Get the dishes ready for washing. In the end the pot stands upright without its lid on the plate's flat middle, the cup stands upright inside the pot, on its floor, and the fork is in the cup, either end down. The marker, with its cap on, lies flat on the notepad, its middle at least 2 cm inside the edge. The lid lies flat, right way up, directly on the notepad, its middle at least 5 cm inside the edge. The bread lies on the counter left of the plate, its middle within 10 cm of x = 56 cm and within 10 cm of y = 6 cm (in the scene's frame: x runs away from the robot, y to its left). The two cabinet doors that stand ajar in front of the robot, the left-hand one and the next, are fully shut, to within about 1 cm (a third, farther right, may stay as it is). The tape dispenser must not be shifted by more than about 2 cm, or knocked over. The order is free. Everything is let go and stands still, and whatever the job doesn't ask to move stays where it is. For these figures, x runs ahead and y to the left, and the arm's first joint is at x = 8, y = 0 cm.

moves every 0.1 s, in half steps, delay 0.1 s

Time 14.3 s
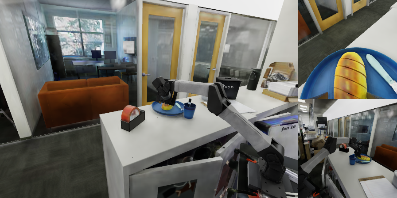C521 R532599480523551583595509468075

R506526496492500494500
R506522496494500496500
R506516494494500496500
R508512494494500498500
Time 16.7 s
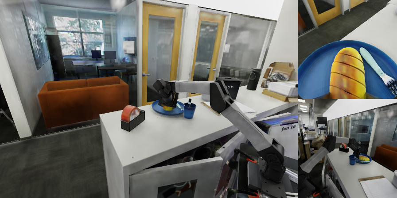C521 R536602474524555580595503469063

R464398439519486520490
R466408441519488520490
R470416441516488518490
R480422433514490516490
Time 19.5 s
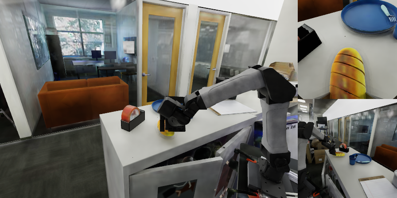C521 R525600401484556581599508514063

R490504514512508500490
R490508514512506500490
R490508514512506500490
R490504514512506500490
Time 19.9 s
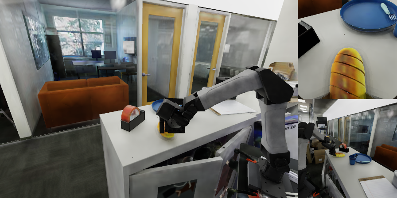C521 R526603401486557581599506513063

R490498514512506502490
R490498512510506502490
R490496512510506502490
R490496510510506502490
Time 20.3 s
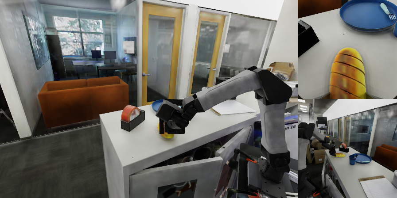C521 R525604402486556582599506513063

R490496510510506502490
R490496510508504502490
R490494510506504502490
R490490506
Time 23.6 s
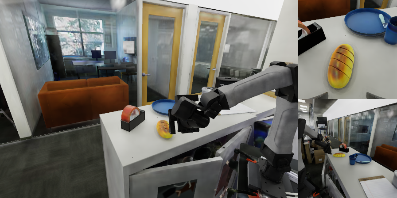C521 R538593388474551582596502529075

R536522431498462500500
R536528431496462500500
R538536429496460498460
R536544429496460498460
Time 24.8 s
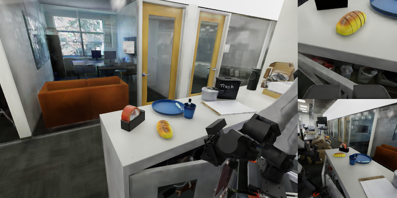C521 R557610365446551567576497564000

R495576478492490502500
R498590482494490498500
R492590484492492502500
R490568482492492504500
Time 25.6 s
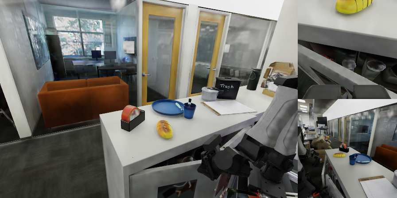C521 R556627367445552566576497565000

R457508549496490502500
R453504551498488502500
R461506531498486502500
R461502523498484502500
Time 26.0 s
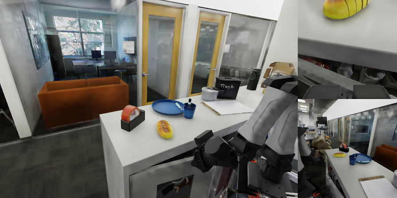C521 R552629377447552567578498563000

R459500519496484502500
R457500523496486502500
R466502517496488502500
R470504509498486502500
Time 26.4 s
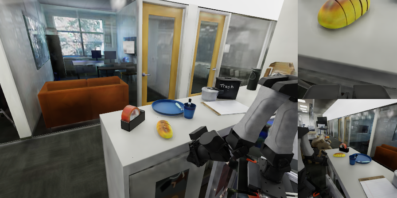C521 R548628383446552566577499564000

R474506505498488500500
R476506509498490500500
R476504509498490500500
R478506509498490500500
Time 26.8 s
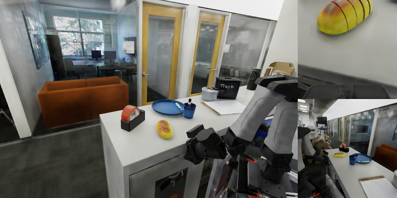C521 R546628385445553565576498565000

R476506511498490502500
R476506511498492502500
R478506507498492502500
R480504507496494504500
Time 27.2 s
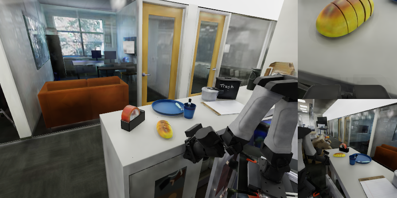C521 R546628386445553565575497566000

R480504507496494504500
R480504507496494504500
R480504507496496504500
R480504507496496504500
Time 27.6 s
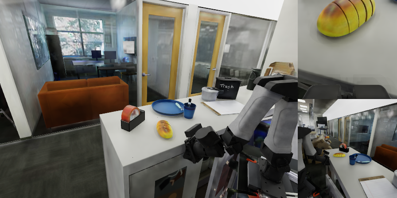C521 R546628386445553564574497567000

R480504507496496506500
R480504507496496506500
R480504507496496504500
R494494482496496506500
R509484458496496506500
R513482450496496504500
R527462453
R547458473
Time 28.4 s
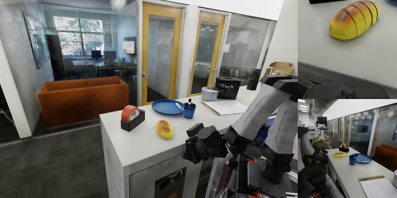C521 R544624381440551562572501569000

R556444492500504492500
R556436502500504490500
R555428523502508488500
R551416539504512488500
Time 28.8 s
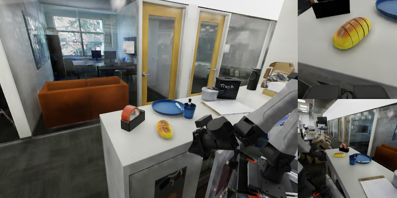C521 R548610379439549562573504569000

R548420571508522492500
R551432595512528494500
R547456597514528492500
R538468587514526492500
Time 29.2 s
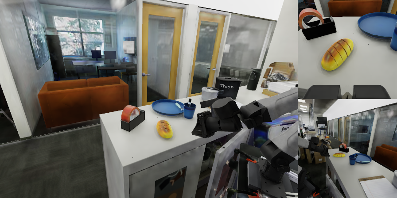C521 R553595391446544572581506558000

R524466577512522496500
R511472554510514498500
R510468558510514500538
R508468564512516502538
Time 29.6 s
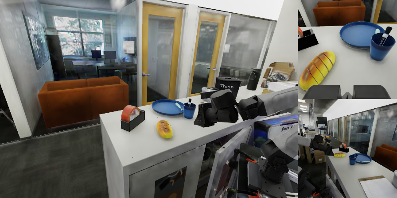C521 R558589403456540580588503547004

R508460580512522506531
R498466560512516506509
R496460560512516508500
R498458566514518508500
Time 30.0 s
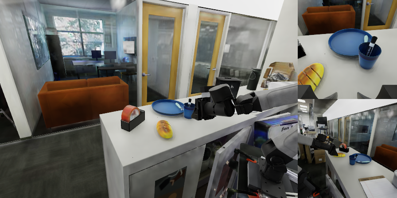C521 R560585412464537586593503537038

R502452584514522510500
R500460566512518508500
R500460564514516510500
R500460568514518510500
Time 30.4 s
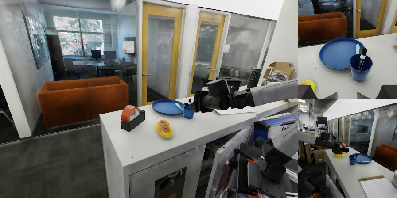C521 R562579422473531591596505527038

R504456584514524510500
R502462568512518508500
R502472568514518510500
R504486570514518508500
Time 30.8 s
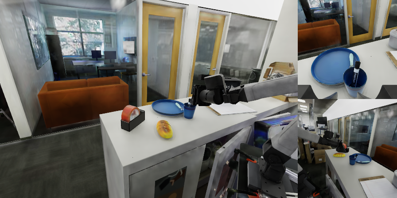C521 R563574433482525595598508516038

R504494576514522508500
R502494566512518508500
R500490556514514508500
R499488548514512510500
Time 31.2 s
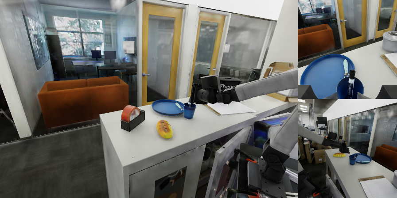C521 R565574443492521597599510506038

R499494542512512508500
R497496536510510506500
R497498534508508504500
R499498532508508504500
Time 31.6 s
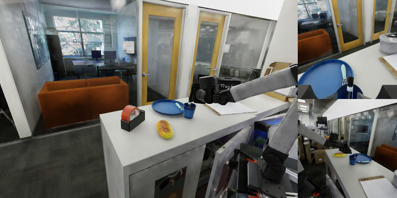C521 R566575447496518598599512502038

R499498532508506504500
R499500530506506504500
R499500526506506502500
R497500520506504502500
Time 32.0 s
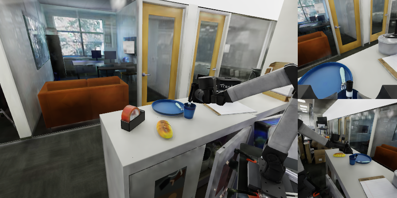C521 R566575450499516599599514498038

R496500514
R496500512
R498502512
R498504510
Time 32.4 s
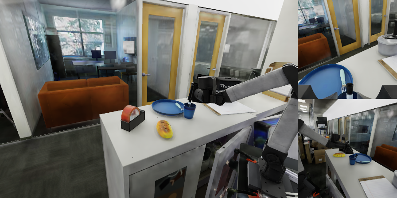C521 R566574451500515599599515498038

R498504510
R498502506
hold
hold
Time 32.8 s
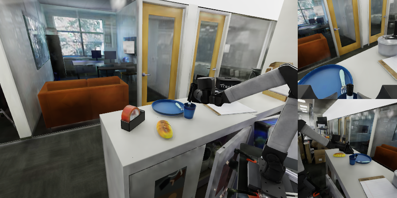C521 R566575452500514599599515498038

hold
hold
hold
R503506526498502508500
R507514552498504516500
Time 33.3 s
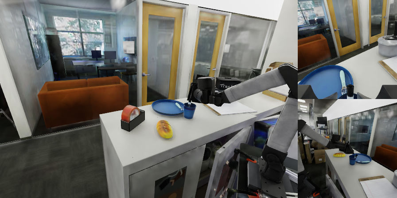C521 R566575452501513599599515498038

R506522558498502518500
R497526546499498520500
R481526525500492516500
R474524515502488514500
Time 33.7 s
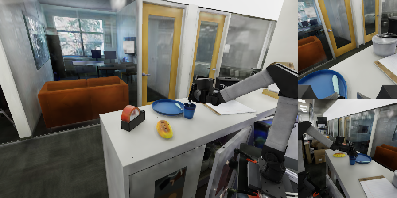C521 R570579461507515599598519490038

R476516507502488512500
R480514503500490508500
R484512496498492506500
R486512494498492506500
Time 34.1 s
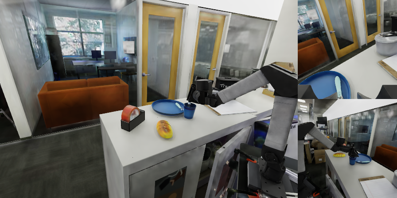C521 R569579463505513599597522492038

R486512494496492506500
R486514494496492504500
R490514494496492502500
R494514494496494500500
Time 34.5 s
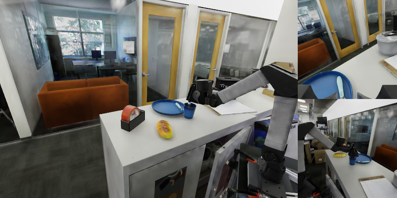C521 R568579463503513599597524494038

R498514494496496500469
R502514494496500498469
R504512496498500498483
R504510496498500496493
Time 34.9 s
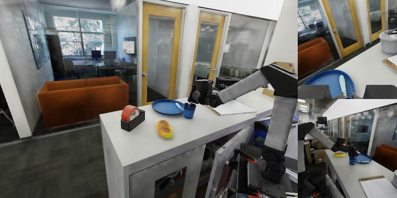C521 R567580463501513599597526496015

R504510496498500496493
R504510496496502496493
R510472506
R514436514
R516392518
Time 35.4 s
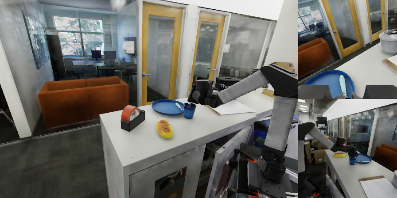C521 R567580463501515599597524495015

R517346520
R510356510506500504490
R522372509502496504490
R540408509490496498490
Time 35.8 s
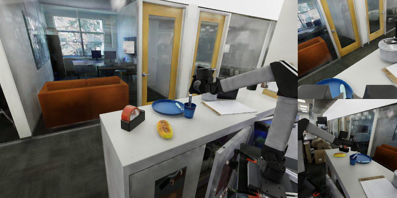C521 R568564467502515599597525494015

R563444520476494493490
R577460524470494495490
R558472514476492497490
R554490511472490497490
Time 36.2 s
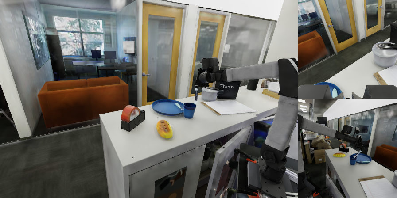C521 R581560473504528596598520490015

R550500513468486495490
R542496515470486497490
R555506523468488495490
R557520520466486491490
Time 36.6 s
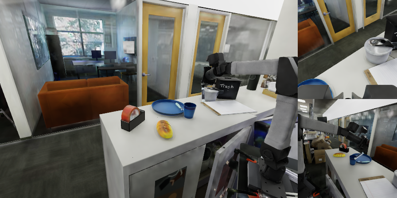C521 R589561475502541591598518490015

R550522517468486491490
R554526517468486491490
R554528517468486491490
R555526521470486493490
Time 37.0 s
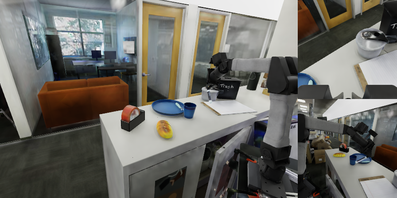C521 R600567479502557582599513489015

R557532520470486491490
R556538516470486491490
R554540517470486491490
R536524509478488495490
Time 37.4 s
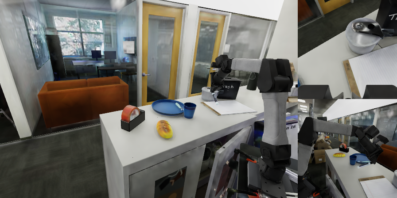C521 R610576484501570571599508490015

R536522511480488495490
R540524513480488495490
R551530523478488493490
R561544522474490493490
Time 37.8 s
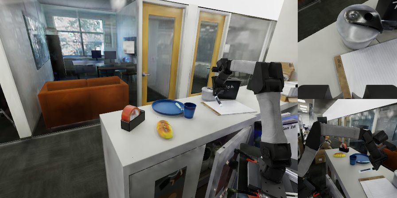C521 R617583486501579562600505493014

R560548516472490491490
R542534507478490493490
R524530497482490494490
R512524494486490496490
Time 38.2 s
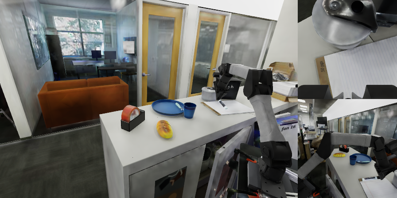C521 R626593490502586550600501494014

R508522500490492498490
R508512506494494498490
R508510506496494498490
R506506506498496498490
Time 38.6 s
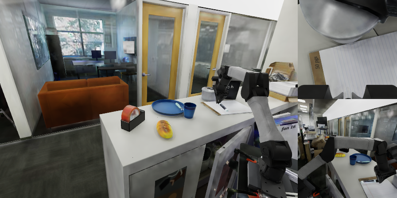C521 R627599489502590543600500496014

R506504506
R504504508500496500490
R504506508
R504510508500496500490
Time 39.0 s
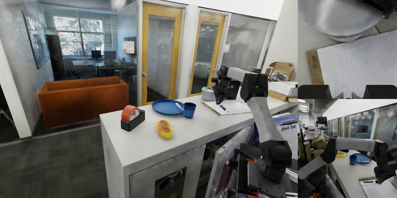C521 R627601489501591541600500496014

R506510508500498498490
R506508508
R506506508
R506502510
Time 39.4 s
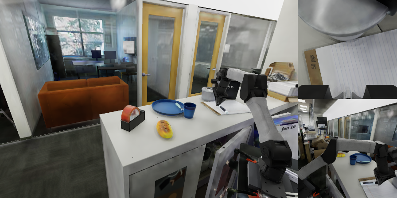C521 R627603489501592540600500497014

R506500510
R506498510
R506494510
R506488510
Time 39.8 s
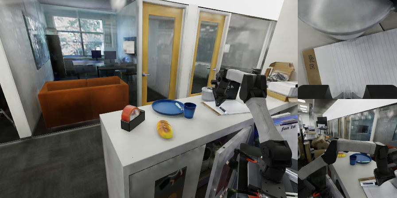C521 R627604489501592539600500497014

R504486508
R502490504
hold
hold
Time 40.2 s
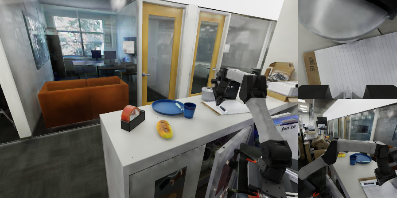C521 R627603490501591541600500498014

hold
R500500498498500500519
R500500498498500500519
R500500498500500500517
R500506496
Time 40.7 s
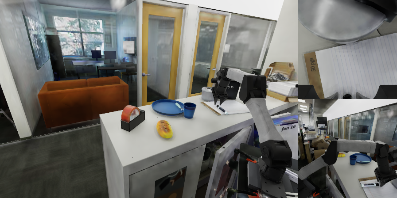C521 R627602490501591541600500498034

R500508496
R500504498
hold
hold
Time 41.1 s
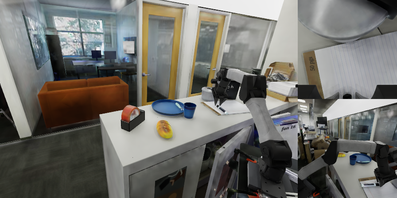C521 R627603490501592540600500498031

R498462502510500500500
R496422506518500500500
R468410507522498501500
R440398508528494501500
